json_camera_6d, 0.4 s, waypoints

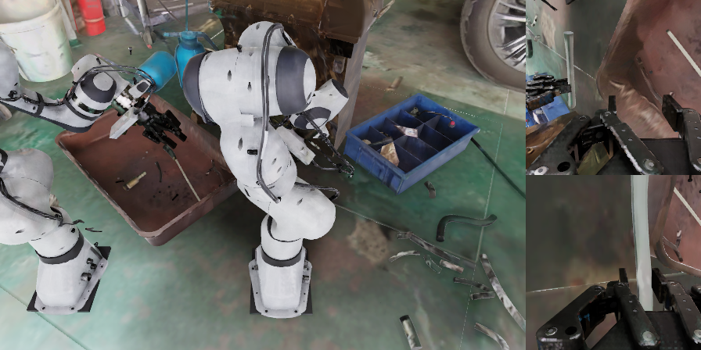R 26 -50 1202, -54 53 66, -76 -63 -11, 31. L -266 -105 1149, 68 60 43, -70 35 62, 53. Camera 991, 0 -68 -74
{"right": {"position": [0.026, -0.050, 1.202], "rotation": [-0.358, 0.561, -0.746, -0.765, -0.635, -0.111], "gripper": 0.031}, "left": {"position": [-0.266, -0.105, 1.149], "rotation": [-0.224, 0.722, -0.655, -0.701, 0.348, 0.623], "gripper": 0.053}}

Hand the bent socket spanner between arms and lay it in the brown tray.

{"right": {"position": [-0.085, -0.091, 1.200], "rotation": [-0.219, 0.624, -0.750, -0.691, -0.642, -0.332], "gripper": 0.000}, "left": {"position": [-0.262, -0.107, 1.146], "rotation": [-0.222, 0.720, -0.657, -0.696, 0.355, 0.625], "gripper": 0.053}}
